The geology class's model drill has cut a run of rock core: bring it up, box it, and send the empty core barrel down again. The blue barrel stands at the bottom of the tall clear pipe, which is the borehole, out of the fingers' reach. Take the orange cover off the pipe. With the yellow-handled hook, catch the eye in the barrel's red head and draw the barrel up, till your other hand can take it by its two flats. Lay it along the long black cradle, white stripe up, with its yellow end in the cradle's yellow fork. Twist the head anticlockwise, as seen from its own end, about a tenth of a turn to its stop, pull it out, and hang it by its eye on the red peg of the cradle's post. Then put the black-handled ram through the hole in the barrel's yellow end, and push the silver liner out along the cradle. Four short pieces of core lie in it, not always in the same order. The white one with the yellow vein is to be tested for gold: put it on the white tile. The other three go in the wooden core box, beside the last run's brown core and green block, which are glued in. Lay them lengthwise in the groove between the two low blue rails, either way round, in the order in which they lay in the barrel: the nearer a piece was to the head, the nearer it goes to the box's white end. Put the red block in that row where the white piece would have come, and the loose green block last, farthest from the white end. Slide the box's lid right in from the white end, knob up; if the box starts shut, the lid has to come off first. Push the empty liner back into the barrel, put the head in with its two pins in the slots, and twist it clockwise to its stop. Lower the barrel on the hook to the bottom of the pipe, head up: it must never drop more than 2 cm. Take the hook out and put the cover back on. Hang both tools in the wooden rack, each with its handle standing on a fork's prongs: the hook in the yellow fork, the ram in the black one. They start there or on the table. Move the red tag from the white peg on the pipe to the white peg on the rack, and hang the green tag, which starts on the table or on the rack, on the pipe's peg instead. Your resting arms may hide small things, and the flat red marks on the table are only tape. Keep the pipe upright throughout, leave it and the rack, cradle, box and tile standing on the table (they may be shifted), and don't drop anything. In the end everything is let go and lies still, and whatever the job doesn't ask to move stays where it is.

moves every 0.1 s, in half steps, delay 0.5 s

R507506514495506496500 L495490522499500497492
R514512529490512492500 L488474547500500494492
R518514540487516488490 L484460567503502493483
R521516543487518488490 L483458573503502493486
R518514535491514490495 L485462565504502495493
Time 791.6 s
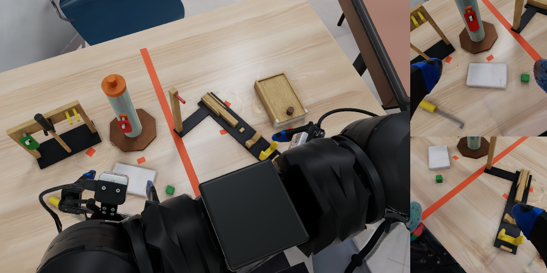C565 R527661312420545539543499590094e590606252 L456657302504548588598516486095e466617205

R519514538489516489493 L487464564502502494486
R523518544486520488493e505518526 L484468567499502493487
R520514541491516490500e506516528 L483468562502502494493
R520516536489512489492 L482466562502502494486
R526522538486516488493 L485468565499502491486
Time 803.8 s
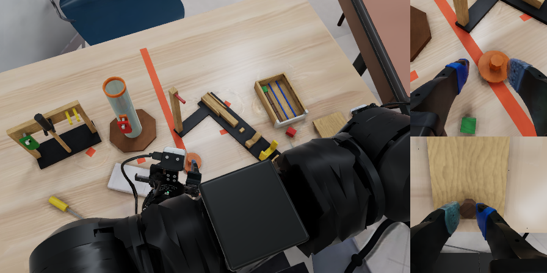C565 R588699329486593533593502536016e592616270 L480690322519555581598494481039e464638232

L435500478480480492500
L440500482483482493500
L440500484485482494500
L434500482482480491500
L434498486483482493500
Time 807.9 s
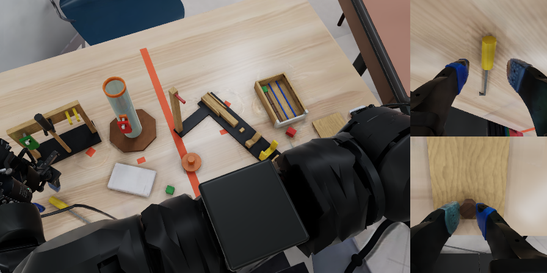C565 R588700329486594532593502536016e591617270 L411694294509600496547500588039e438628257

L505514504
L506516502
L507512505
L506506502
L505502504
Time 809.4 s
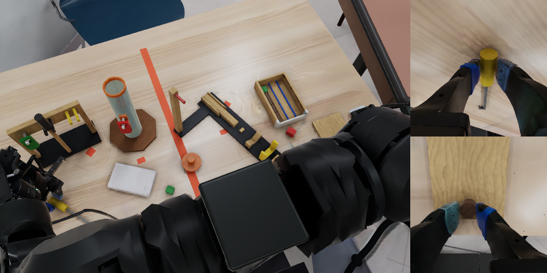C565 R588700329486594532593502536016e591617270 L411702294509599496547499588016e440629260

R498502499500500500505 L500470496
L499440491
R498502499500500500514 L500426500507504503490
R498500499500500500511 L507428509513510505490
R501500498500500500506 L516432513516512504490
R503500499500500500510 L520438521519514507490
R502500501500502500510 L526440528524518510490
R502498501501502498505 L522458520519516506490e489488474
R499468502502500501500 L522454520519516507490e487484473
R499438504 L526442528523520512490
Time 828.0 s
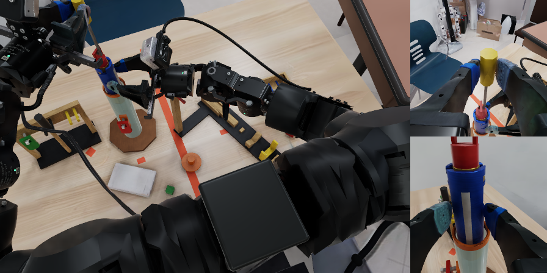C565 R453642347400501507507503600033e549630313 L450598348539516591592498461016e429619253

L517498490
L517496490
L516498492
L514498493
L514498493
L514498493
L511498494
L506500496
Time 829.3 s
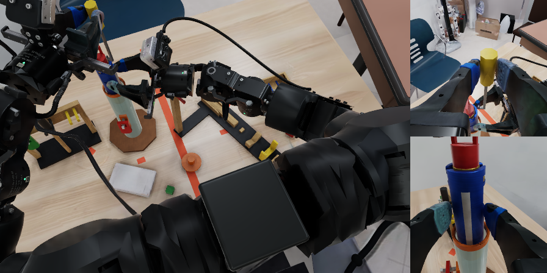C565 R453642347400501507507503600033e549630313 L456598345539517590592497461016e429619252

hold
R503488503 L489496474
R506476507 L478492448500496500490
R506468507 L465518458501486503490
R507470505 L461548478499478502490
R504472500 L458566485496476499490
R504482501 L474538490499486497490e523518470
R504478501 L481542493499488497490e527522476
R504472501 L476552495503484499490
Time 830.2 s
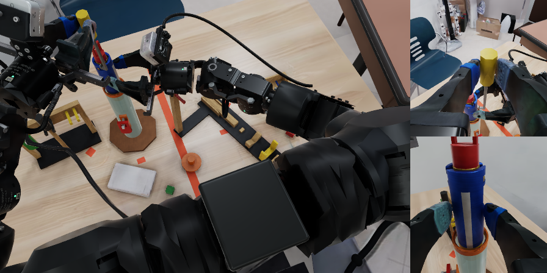C565 R453639348400501507507504600033e550630314 L452597339536516592593498464016e429619245

R502460501 L475572492499484497490
R502470501 L481552494497488497490
R512482498499502493490 L479554494497488497490
R522490498494504487490e527490507 L474560496501484498490
R529486499494506487490 L473580493497482497490
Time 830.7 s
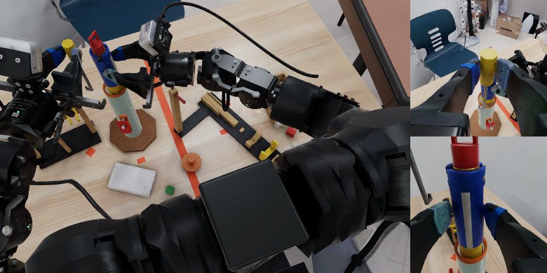C565 R453633347400501507507504600033e552629315 L444609335521517596598499479016e434622235

R519490495498502488490 L481556494497488497490
R523496492497502486490 L481556494498488495490
R531502497492508482490 L476562495501484498490
R539502500493510480490 L475578492497482497490
R528502494495504485490 L483556495499488497490
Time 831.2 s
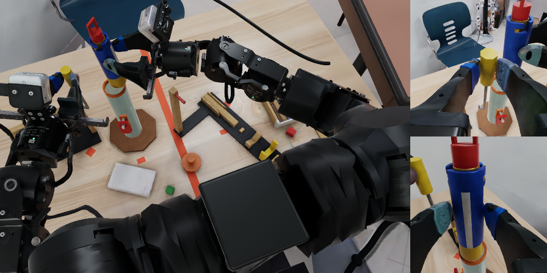C565 R456627348401506509510507599033e555627316 L438623333508516598600500492016e441626229

R527500496493504484490 L483556495499490497490
R533502498491508479490 L481566494501488498490
R539496500494508478490 L481578494499486497490
R528496500497506486490 L486558497497490497490
R537500500493508480490 L484546507498492499490
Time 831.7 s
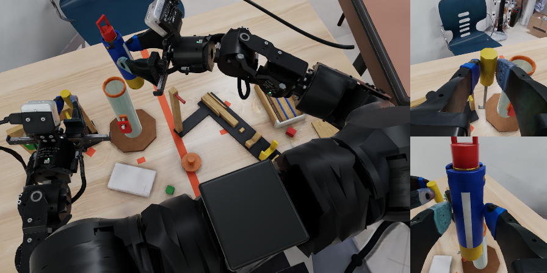C565 R463626347403520513515511598033e561625317 L433637331496516599600499504016e448629227

R555508496487512469490 L478542517502490501490
R564504498488512465490 L487532512501494498490
R564506498488512465490 L496512505
R564516498487514467490
R565524500486514464490 L501498503
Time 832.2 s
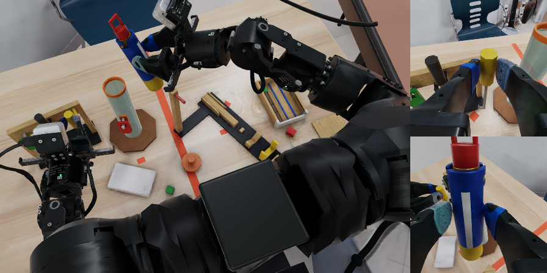C565 R471626346408536516523516596033e566622318 L429652329487517598599498514016e452632228

R564538498486512464490e512494496 L501498503
R561546499487512467490e514498493
R544538498489510478490
R541546499491508479490
R546560499490510477490
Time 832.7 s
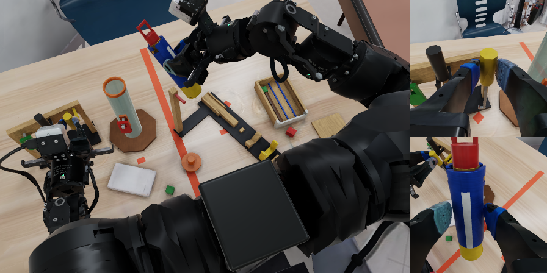C565 R486628344425564518539520590033e572616319 L426657330483516597598498517016e453634231

R554572500488510471490
R537548500490506481490
R534544501492508482490
R542558498490510477490
R554572494488510471490e512490496
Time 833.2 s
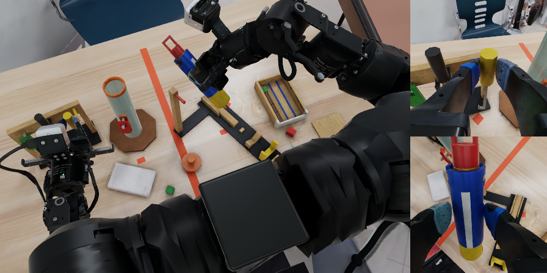C565 R497637343441579517549519585033e574615319 L426657331484516597599498517016e453634231

R539550494491506479490e513486501
R537544500492506482490
R540552501491508479490
R553570496487510473490
R539548494490506481490
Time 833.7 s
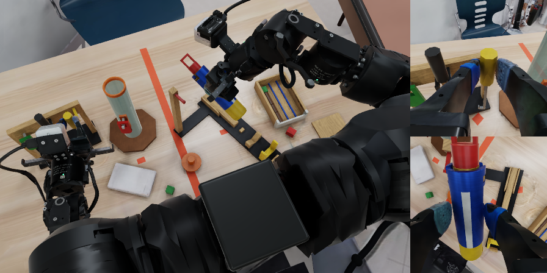C565 R505649343456589514558517580033e576615317 L426657331484516597599498517016e453634231

R536546491490506481490
R539556494490508477490
R549568492486510471490
R548566487487510473490e491500507
R541556489489508478490e493498506
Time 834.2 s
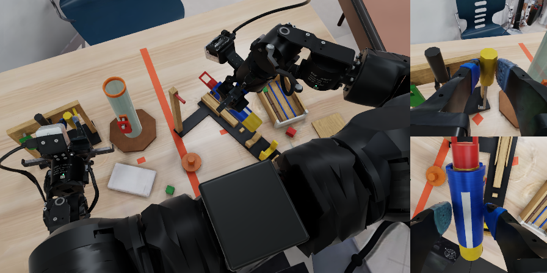C565 R514662343471595509565513575033e577614317 L426657331484516597599498517016e453634231

R536542497492506482490
R529534499493504484490
R526530495494502487490
R524524494496502490490
R519522495497502492490
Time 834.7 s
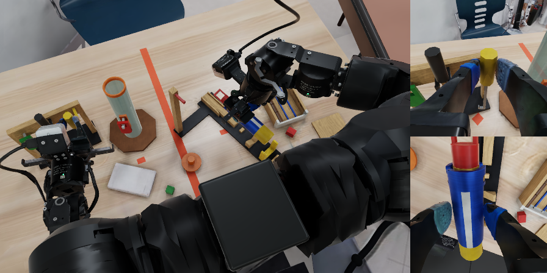C565 R522675341488599502572507570033e575616317 L426657331484516597599498517016e453634231

R513520494496500494490
R514520493496498494490
R514522493496500494490
R514522493497500492490
R514516493499500493490
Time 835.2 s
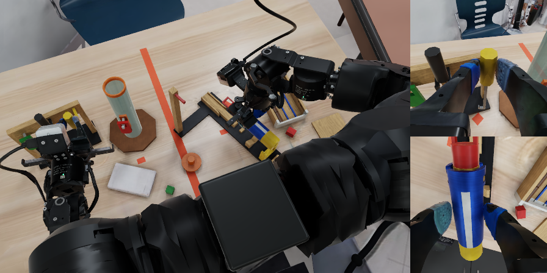C565 R526681341495600499575504566033e574617318 L426657331484516597599498517016e453634231

R514510493
R513506494
R513506494
R513506494
R513506494
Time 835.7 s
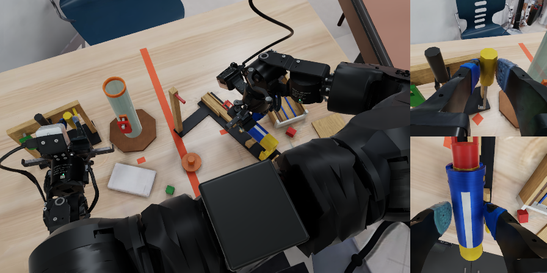C565 R526685341496600499575504566033e572618317 L426657331484516597599498517016e453634231

R510504496
R508502497
R505502498
R504500500
hold
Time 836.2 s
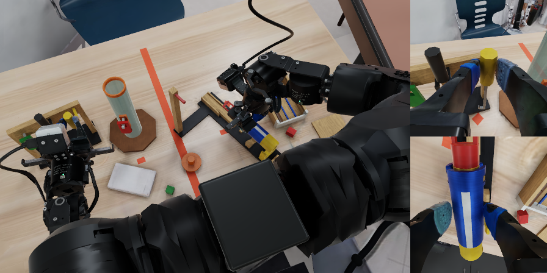C565 R526685341497600499575503566033e572618317 L426657331484516597599498517016e453634231

hold
hold
hold
R502506501 L496502509
R503512503 L493502517498500499490
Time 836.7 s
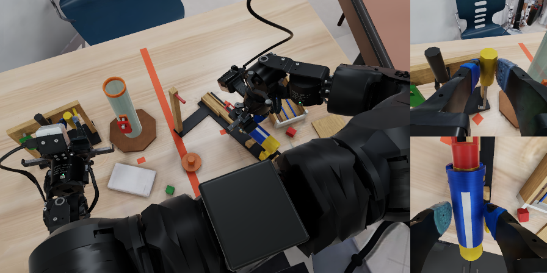C565 R527686341498600498575503566033e572618317 L426657331484516597599498517016e453634231

R502522501503498499490 L488502525
R498528499 L484504528
R495518496 L490504520
R495518496 L493504512
R496520500 L495504513
R494520500 L493502512
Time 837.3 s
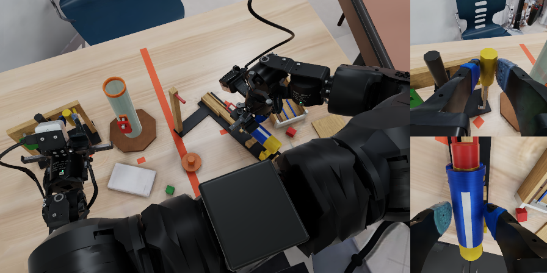C565 R528687341499600499575502566033e572619317 L425657333484516597599498517016e453635233

R498516499 L497504507
R496516499 L499508502
R496516499e492516488 L502510501
R496512499e494516489 L500510500
R496510500 L500512500
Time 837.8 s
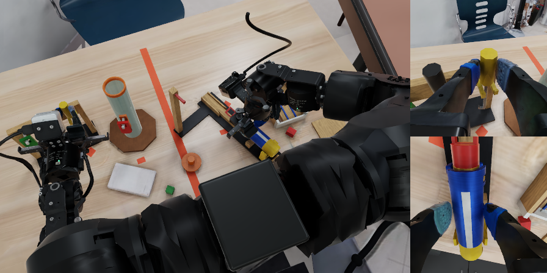C565 R528692341499600499575501567033e571621316 L423657337484516597599498517016e451636238

R496506500 L500510500
R496504500
R496502500
R496502500
R496502500
